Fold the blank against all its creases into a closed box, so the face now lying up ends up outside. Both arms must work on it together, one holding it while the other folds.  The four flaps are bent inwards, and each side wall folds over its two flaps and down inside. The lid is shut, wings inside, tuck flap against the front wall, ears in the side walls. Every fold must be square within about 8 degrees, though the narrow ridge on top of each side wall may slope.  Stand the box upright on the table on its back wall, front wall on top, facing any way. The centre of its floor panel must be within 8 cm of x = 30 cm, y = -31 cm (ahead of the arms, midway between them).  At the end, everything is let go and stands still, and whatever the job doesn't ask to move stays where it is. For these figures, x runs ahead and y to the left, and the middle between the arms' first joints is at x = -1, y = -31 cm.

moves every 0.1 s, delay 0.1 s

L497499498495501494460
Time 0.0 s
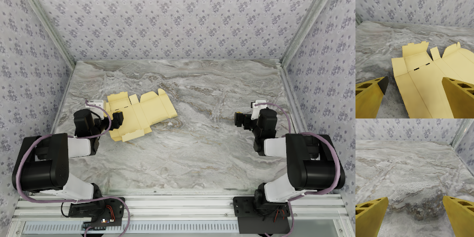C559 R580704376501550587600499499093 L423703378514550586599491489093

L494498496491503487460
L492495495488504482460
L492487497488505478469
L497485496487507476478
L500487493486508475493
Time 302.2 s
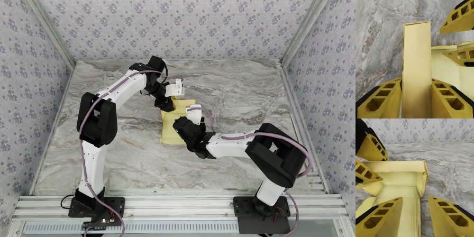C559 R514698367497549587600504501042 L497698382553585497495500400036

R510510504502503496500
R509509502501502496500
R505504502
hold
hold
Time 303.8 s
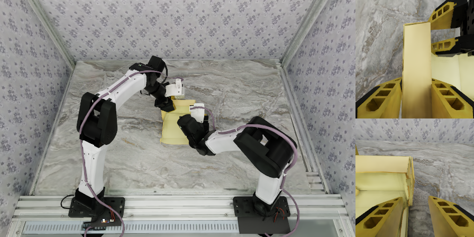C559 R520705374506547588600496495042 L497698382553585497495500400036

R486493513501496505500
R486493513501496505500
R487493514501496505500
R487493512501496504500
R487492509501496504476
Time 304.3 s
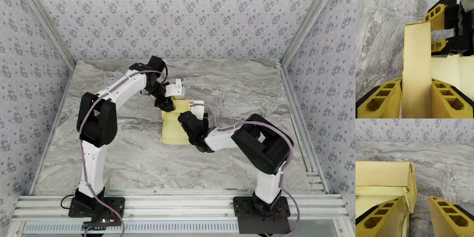C559 R520705378505547588600497496042 L497698382553585497495500400036

R487492507501496504476
R488492506501497505486
R490492506501497504500
R491492506501497504500
R492492506501498504500
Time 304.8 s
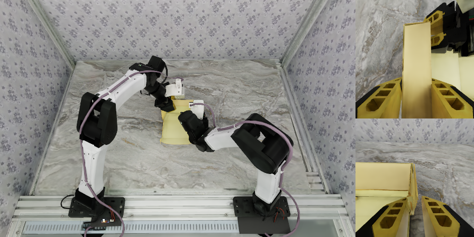C559 R520705378504547588600497497019 L497698382553585497495500400036

R492492506501498504491
R492492505501498504491
R493492505501498504495
R495492505501499503500
R495492505501499503489
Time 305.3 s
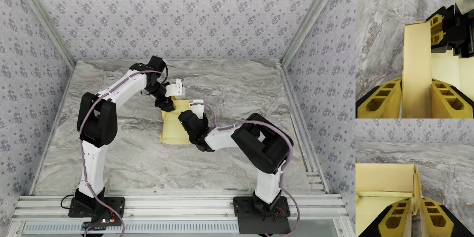C559 R519705378503547588600498498010 L497698382553585497495500400036

R495492505501499503489
R497493504501499502495
R497494503501499501495
R497494503501499501495
R497494502
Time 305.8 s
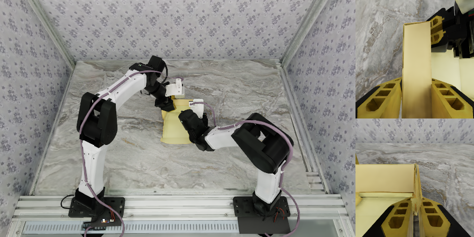C559 R519705379502548588600500498006 L497698382553585498496500400036

R497494502
R497495501
R497495501
R498495501
R498495501
R498495501
R498495501
R498496501
R498496501
R498496501
R498496501
R498496501
R499496501
R499496500
R499496500
R499496500
R499497500
R499497500
R499497501
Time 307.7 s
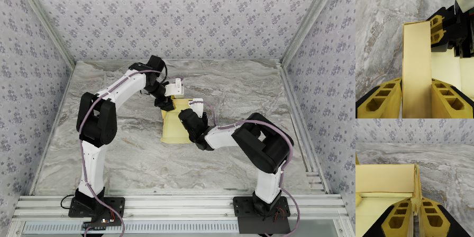C559 R518704379501548588600499499006 L497698383553585498496501400036

R499497500
R499497500
R499497500
R499497500
R499498500
R499498500 L500501499499500500518
R499498501 L500501499499500500518
L501500501500499500512
R503515496496500497495 L502499505
R504519495495501496495 L503499506
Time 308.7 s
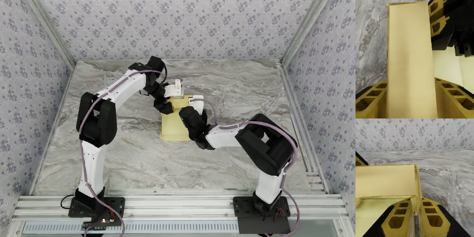C559 R517699381499543590600504499006 L496698381552585496495498400053

R504519495495501496495 L503499506
R505519495495501496495 L498486506
R505518496495501496495 L493474505
R505517496495500496495 L490462505
R504514496496500496495 L488455504
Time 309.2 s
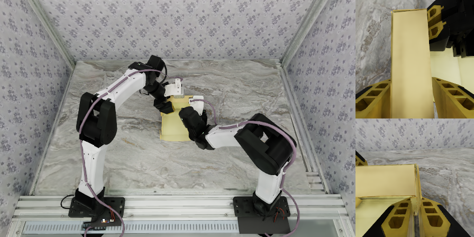C559 R517700381500544590600504499006 L496696381552585496495498400054

R503509497497500497495 L486464501501491499500
R502506497498500498495 L486474497500483499500
R502503499 L488481495500476499500
R501502499 L492483501502473498500
L496483509505471497500
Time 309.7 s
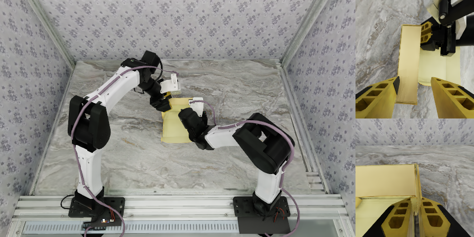C559 R518703380501547588600501498006 L492689378551586500509495400054

L499484511507470497500
L501484511507470497500
L501482512507469497500
L499481513508469496495
L497483512508468496495
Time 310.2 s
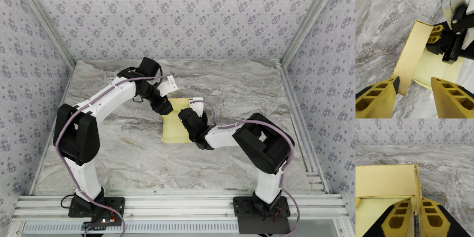C559 R518703380501547588600501498006 L491688376547587516540495408053

L494486505509468496495
L492488501509468496500
L491489498510468496500
L490488500511468496500
L490489502512467495495
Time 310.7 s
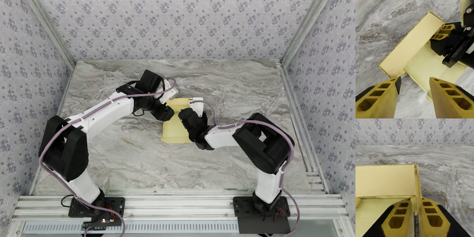C559 R518703380501547588600501498006 L489690370539588529565496424048

L490490502512467495495
L490496505512466495500
L491500507512466495500
L493497512511474495500
L493496513511475495500
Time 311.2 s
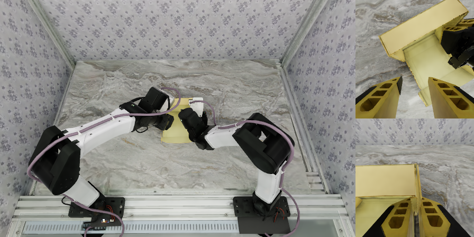C559 R518703380501547588600501498006 L485695363524587544587501451044

L494494514512477495500
L494497511511478496500
L495496510510483496500
L495495511510484496500
L495496511509485497500
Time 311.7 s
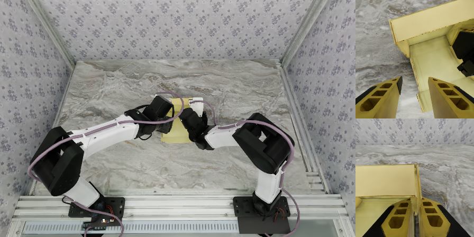C559 R518703380501547588600501498006 L484698363515585551595502470044

L496498510509485497500
L497500509508486498500
L495503508507486498500
L495504508507486499500
L495504509506489499500
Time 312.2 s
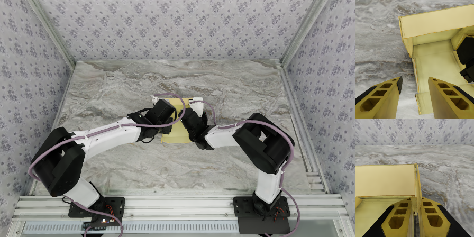C559 R518703380501547588600501498006 L483698362510583555598501482044

L496502509506492500500
L497500510506494500500
L498499510506495500500
L498500509506495500500
L498500509505496500500
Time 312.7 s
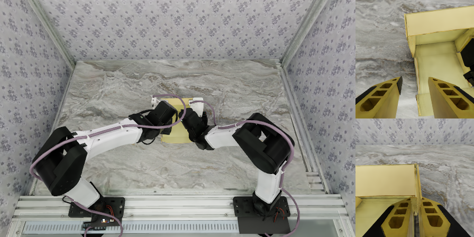C559 R518703380501547588600501498006 L482699362507582556599501487044

L499500508504496500500
L499499506503498500500
L500499504
L500498502
hold
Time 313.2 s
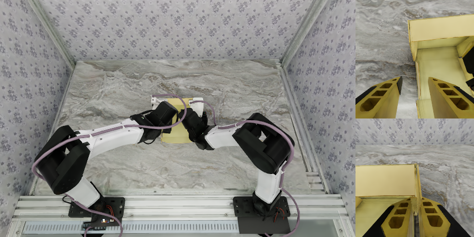C559 R518703380501547588600501498006 L482699364505580560599501490044

hold
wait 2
L501502509503502499500
L503503520507503499500
L504505526509503499500
L503505530509501500500
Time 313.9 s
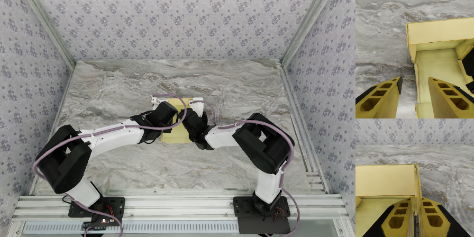C559 R518703380501547588600501498006 L483700366506578562599501489044

L502505529508499500500
L502504528507498499500
L502500522506498499500
L502496522506497499500
L503493522506496499500
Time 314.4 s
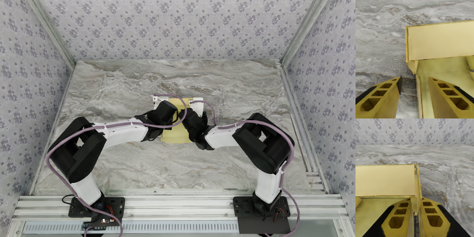C559 R518703380501547588600501498006 L482706373504575566600502491044

L503492521505496499500
L503491522505496498500
L503490521505496497500
L503490521505495497500
L503491520505495497500
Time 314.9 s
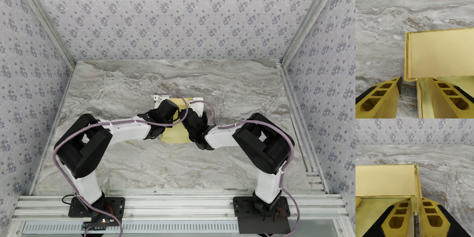C559 R518703380501547588600501498006 L482707377502574568600504494044

L502490517504496497495
L501490514504497497495
L501489512504498497494
L501489512504498497494
L501490511503498498494
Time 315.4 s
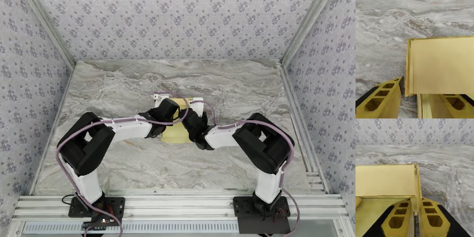C559 R518703380501547588600501498006 L482708379500572569600503497037

L500490510503498498494
L500491510503498498494
L500491510502499498494
L500491509502499498494
L500491509502499498494
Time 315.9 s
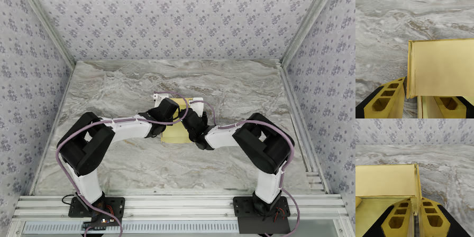C559 R518703380501547588600501498006 L482707380500572569600503497027

L502491508502499498494
L503492506502500498494
L502496503501500499494
L500499501500500500494
L500499500500500500494
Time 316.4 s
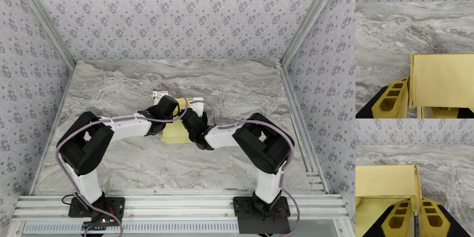C559 R518703380501547588600501498006 L482705382500571571600502498017

L500500500500500500494
L500500500500500500495
L500500500500500500495
L500500500500500500495
L500501499500501500495
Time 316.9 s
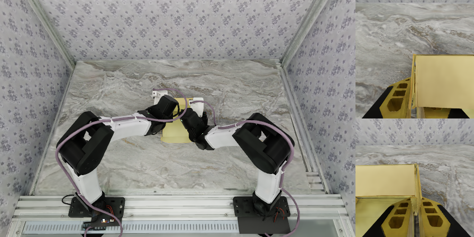C559 R518703380501547588600501498006 L482705382500571571600501499006

hold
hold
L500501499500501501507
hold
hold
L500501498
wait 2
L500501498
L500501498
L500501498
L499501499
L499501499
L499501499
hold
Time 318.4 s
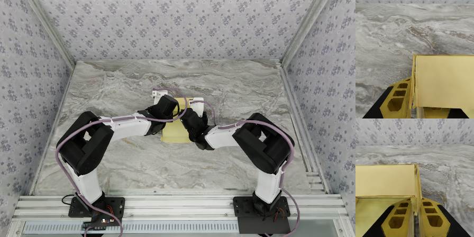C559 R518703380502547588600501498006 L482705382500570571600501499006

hold
L499501499
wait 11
R500500500500499499532 L499501499499500500490
R500500500500499499532
R500500500500500500523
hold
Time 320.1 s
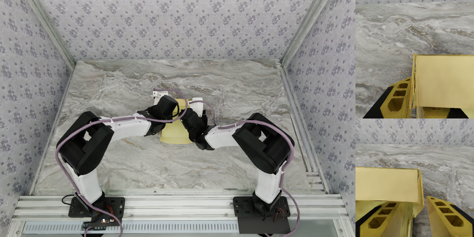C559 R518703380501547588600499500036 L482705382500571571600503497005

L501499500500498497496
L502498501500498497496
L502498501500498497496
L501498501
L502498501
L502497502
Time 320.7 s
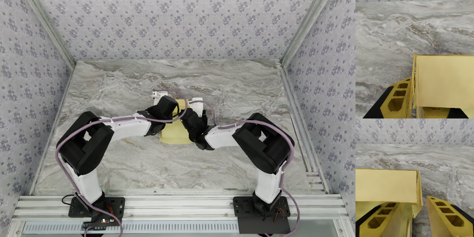C559 R518704380500547588600500500036 L481706382499571570600503498005

R501493487 L502497501
R501486474 L502497502
R502480463 L502497502
R502471459 L502497502
R509474470503496500500 L502497501
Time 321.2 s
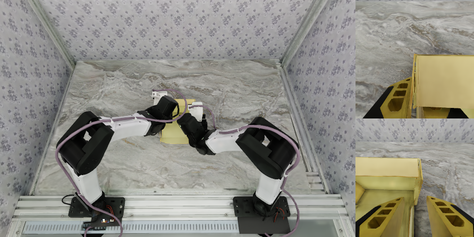C559 R516702372499548588600501501036 L481706382499571570600502499005

R519485480502491499500 L502498501
R524495487501485498500 L502498501
R517493493502480499500 L502498502
R509486495504476502500 L502498502
R502482495506474503500 L502498501
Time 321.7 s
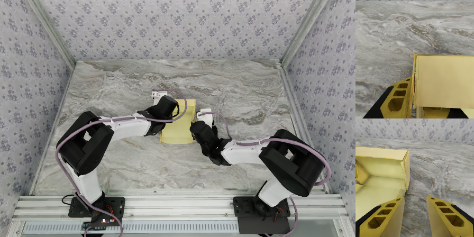C559 R525701363490550586599499512036 L481706382500571570600502499005

R500482494506472503500
R500483493507471503500
R496485497507469504519 L500500500500501500533
R493487501508468505519 L500500500500501500533
R489488504509466505510 L500500500500501500523
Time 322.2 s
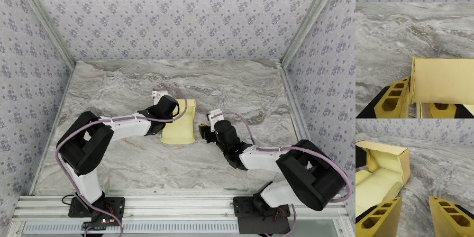C559 R532701362467549581593502536050 L482705382500571571600501499025

R487490503510465506500
R487494501509464505500
R487494499509463505500
R487491500511463506500
R487487502512463506500
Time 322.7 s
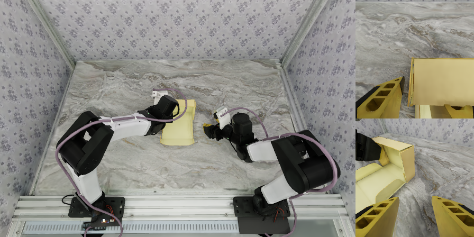C559 R535704364442546567578507563055 L482705382500571570600501499036

R487482505514463507500
R489481505514464507500
R488488504512465507538 L500495492
R488497501508465507538 L500491483
R488503499505466507520 L499487475
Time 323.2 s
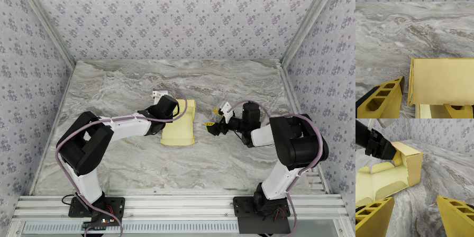C559 R535703369421536550555505584072 L482705382500571570600501498036

R491504498504468507500 L498489471
R493501494503475507500 L495497475498498503500
R495501491501478507500 L492505477493496504500
R496501490500480507500 L490509478490494505500
R497501494500482506500 L491509478488494505500
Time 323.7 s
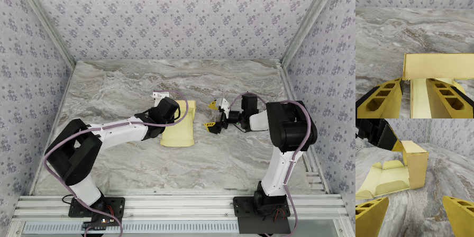C559 R532706373408530524526502597092 L485699375505571571600498495036

R498501494499484506500 L495503482490495503500
R499500491498488506500 L498498488493496502500
R499500491497487507500 L498501488491496502500
R500500493497486507500 L499504487488497503500
R500500497498485508500 L500507487486498504500
